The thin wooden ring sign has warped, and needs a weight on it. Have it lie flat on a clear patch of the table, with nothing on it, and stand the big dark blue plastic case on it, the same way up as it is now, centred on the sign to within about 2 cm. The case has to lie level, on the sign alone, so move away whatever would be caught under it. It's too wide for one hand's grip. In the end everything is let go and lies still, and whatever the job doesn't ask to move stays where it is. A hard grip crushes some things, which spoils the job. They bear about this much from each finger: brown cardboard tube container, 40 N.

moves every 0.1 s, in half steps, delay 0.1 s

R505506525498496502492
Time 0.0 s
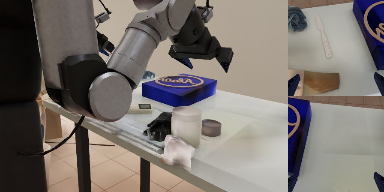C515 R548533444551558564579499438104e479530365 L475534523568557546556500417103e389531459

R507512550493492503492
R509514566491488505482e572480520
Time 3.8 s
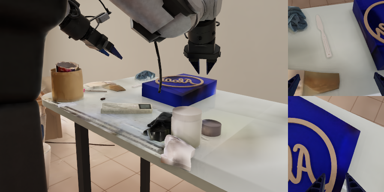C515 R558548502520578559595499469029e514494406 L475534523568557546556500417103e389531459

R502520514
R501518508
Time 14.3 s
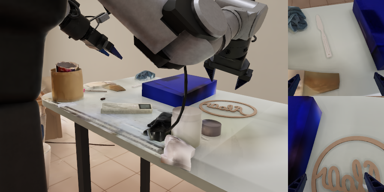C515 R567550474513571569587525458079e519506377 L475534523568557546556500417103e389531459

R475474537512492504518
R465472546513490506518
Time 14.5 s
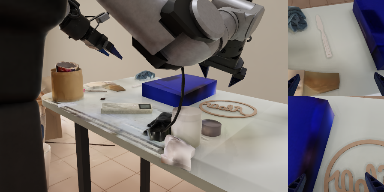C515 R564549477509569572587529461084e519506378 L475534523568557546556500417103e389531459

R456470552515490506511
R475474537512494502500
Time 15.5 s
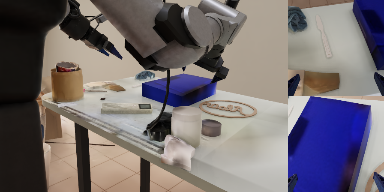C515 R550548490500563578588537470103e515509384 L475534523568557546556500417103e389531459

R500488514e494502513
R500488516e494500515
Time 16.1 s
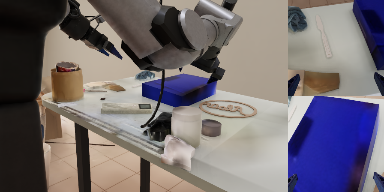C515 R547548492498562578588538471103e513509386 L475534523568557546556500417103e389531459

R509484507
R509484507
R509486505
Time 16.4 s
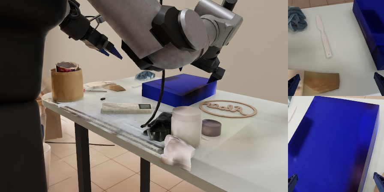C515 R548548493499562578588538471103e513509386 L475534523568557546556500417103e389531459

R508490503
R504494501
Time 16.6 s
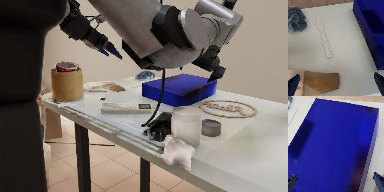C515 R548547493499562579588538471103e513509387 L475534523568557546556500417103e389531459

R502496502
hold
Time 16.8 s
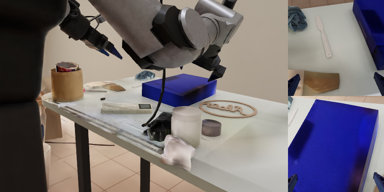C515 R548547493499561579588538472103e513509387 L475534523568557546556500417103e389531459

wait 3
L525506497492506499500
L551512495484510498500
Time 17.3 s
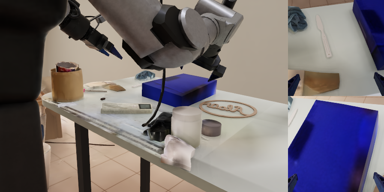C515 R549547493499561579588538471103e513509387 L476535522568557545555499417103e390531459

L565516497482512497500e521484566
L569518496480514499500e514478575
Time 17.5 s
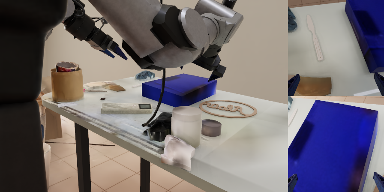C515 R549547493499561579588538471103e513509387 L480536522570559540553495415103e392531462

L561516497484514500500
L563514495482512497500
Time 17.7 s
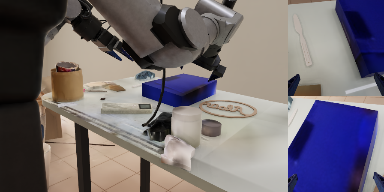C515 R549546493499561579588538471103e513509387 L489538521573561531548487413103e394528470

L567518496480514497500e531474551
L563514497482512497500e525472554
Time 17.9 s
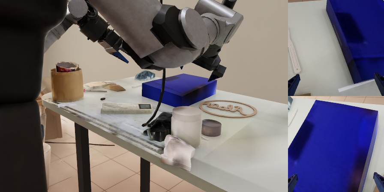C515 R549546493499561579588538471103e513509387 L496539520575562523543480412103e397526474

L561516499484512500500
L566516493482514499500
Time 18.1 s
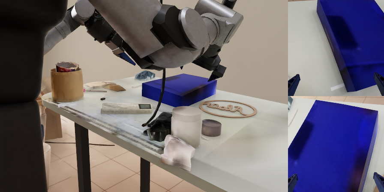C515 R549546493499561579588538471103e513509387 L502541520576563515539475411103e400523480

L559514496482512499500
L535508499490506499500
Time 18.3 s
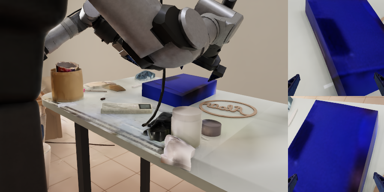C515 R549546493499561579588538471103e513509387 L508543519577563507534469411103e405521482

L528506500492504499500e513482522
L531508496490506499500e514478526
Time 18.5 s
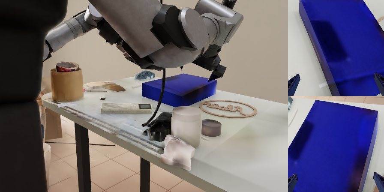C515 R549546493499561579588538471103e513509387 L512543519578563504532465412103e408519484

L530508500492506501500
L524508499494506501500
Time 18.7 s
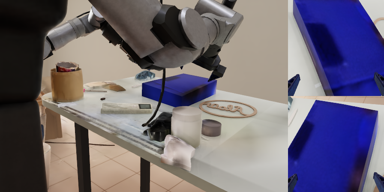C515 R549546493499561579588538471103e513509387 L515544518578563500530462412103e409517487

L520504499494504499500
L516504498
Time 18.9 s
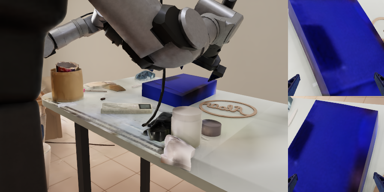C515 R549546493499561579588538471103e513509387 L517545518578563497529460413103e411515488

L514502498496502499500
L512500498496504499500
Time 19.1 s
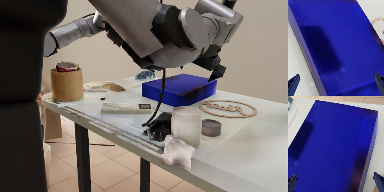C515 R549546493499561579588538471103e513509387 L519545518578563495528459413103e413515488

L512500500e504488513
L514502500496502497500e504488513
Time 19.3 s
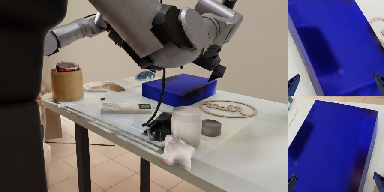C515 R549546493499561579588538471103e513509387 L520545518578563493527458413103e414514489

L510504499
L504502501
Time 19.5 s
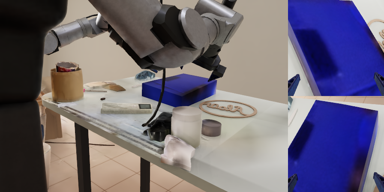C515 R549546493499561579588538471103e513509387 L521546518578562492526457414103e414513490

hold
hold
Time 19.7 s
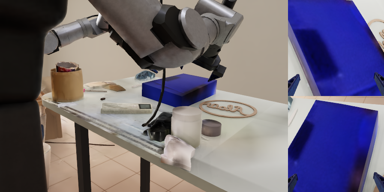C515 R549546493499561579588538471103e513509387 L521546518578562492526456414103e414512490

hold
Le485486522
Le469472544
L498504502e466462552
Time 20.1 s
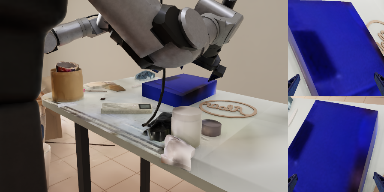C515 R549546493499561579588538471103e513509387 L522545518579561492526456414103e412511492

L498504498e468454552
L495504503e468444554
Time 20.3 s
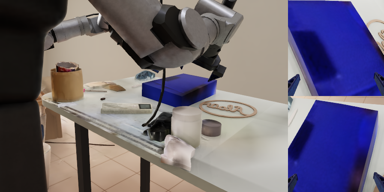C515 R549546493499561579588538471103e513509387 L522545517578562492525457413103e410508497

L493504507e470434556
L489508506e474426555
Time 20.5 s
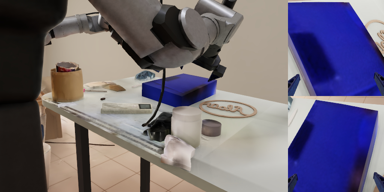C515 R549546493499561579588538471103e513509387 L523545517579561492524457413103e408504501

L487510508e479430548
L486510510497496504500
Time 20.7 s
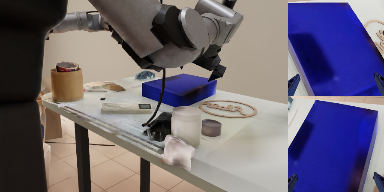C515 R549546493499561579588538471103e513509387 L523544516579561491524457413103e407499504

L488510512
L490506511496496501500
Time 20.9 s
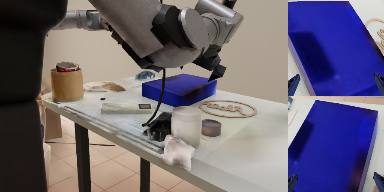C515 R549546493499561579588538471103e513509387 L522545517578562491524458413103e406496506

L493504509
L495504505
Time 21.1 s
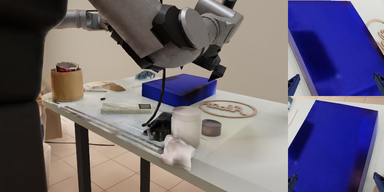C515 R549546493499561579588538471103e513509387 L522545518578562492525457413103e405495507

L496506499
L498504500
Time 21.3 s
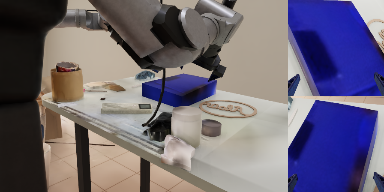C515 R549546493499561579588538471103e513509387 L522545518578562492525457414103e405494507

hold
hold
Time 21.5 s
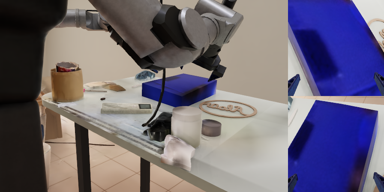C515 R549546493499561579588538471103e513509387 L521546518578562492525457414103e405494507

hold
hold
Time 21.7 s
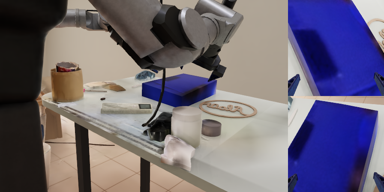C515 R549546493499561579588538471103e513509387 L521546518578562492525456414103e405494507

R498518502 L502518500
R497536504 L502536498
R492548503498498500500 L505546493
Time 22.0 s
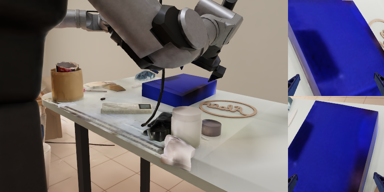C515 R549548494500561579588537472103e513509387 L522547518578562492525457414103e406495507

R490548503 L505546491500498500500
R484530510 L512530486
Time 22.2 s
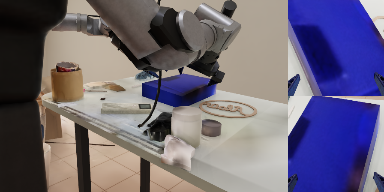C515 R548551494500561579589537472103e512510387 L522551518578562492525457414103e406496506

R482518514 L513518482
R482508516 L517504482
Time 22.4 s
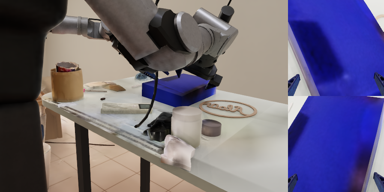C515 R547555495499561579589537472103e511510388 L523554516578562493526457414103e407498505

R484502516 L518500484
R484500514 L516500486
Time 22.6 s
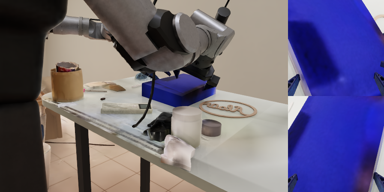C515 R545556497500562579588537471103e510511389 L525555515578562493527457414103e409498504

R478500515 L515500480
R478494513e507494497 L513494478
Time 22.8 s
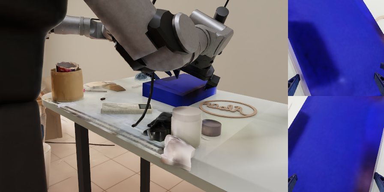C515 R546556498501562578589536470104e510511390 L526555515578562494527458414104e410498504

R476488511e511492495 L511490477
R477476509 L509478477
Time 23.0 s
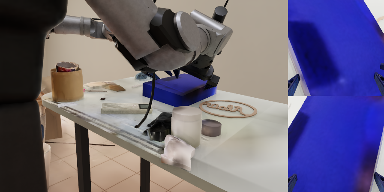C515 R546556498502562578588536470104e511510389 L526555516578563495528458414104e410498504

R478466511 L509466477
R482454514 L513454480
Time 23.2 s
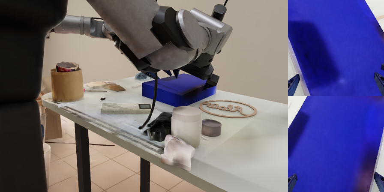C515 R545555497501563577588536470104e512510389 L525554515577564494529458414104e410497504

R484450516 L515448480
R484452516 L517450482499504496500
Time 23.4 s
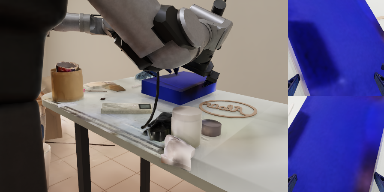C515 R545552497501563577588536470104e513509388 L525551515577564494529458414104e409496505

R484458514 L517456480499504496500
R484470514 L515468480499504496500
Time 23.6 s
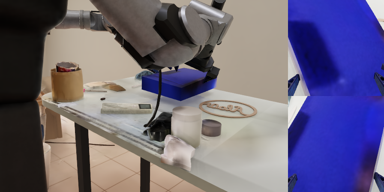C515 R545549497501563577588536470104e513508388 L525549515577564494529458414104e409495506

R484480514 L515478480499504494500
R482486514 L513482480499504494500
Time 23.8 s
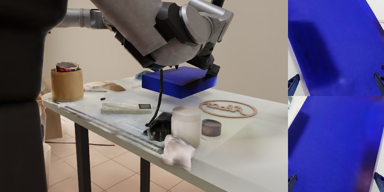C515 R545547497501563578588536470104e514508388 L525547515577564494529458414104e409494506

R482486514 L513484480499504494500
R482486514 L515484480499504496500
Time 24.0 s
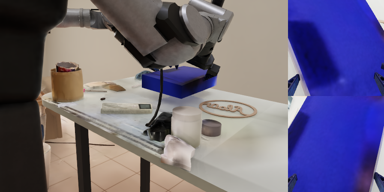C515 R545547497501563578588536470104e514508388 L525547515577564494529458414104e409494506

R482486514 L515484480499504496500
R482486514 L515484480499504496500
R482488514 L515486480497502495500
R482488514 L515486480497502495500
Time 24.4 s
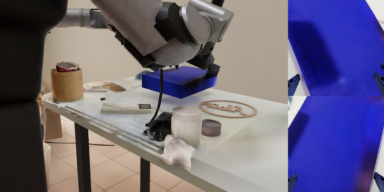C515 R545547497501563578588536470104e514508388 L525546515577564494529458414104e409494506

R482488514 L515486480499504496500
R482488514 L515486480499504494500
